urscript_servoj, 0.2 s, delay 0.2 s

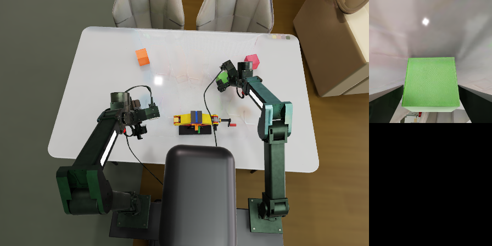R joints 7 152 116 -16 -15 -21, 620 -137 39, 55 34 -77, -53 85 -1, 77. L joints 5 91 56 -33 11 78, 352 248 152, 37 -18 -91, 91 27 32, 63. Camera 46 49 949, 34 2 -94, 3 -100 -1
servoj([0.1286, 2.6558, 2.0311, -0.2773, -0.2570, -0.3673]) # right
rq_move(53) # right
servoj([0.0900, 1.5883, 0.9808, -0.5710, 0.1846, 1.3645]) # left
rq_move(89) # left

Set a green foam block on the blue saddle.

servoj([0.1285, 2.6613, 2.0358, -0.2775, -0.2570, -0.3674]) # right
rq_move(124) # right
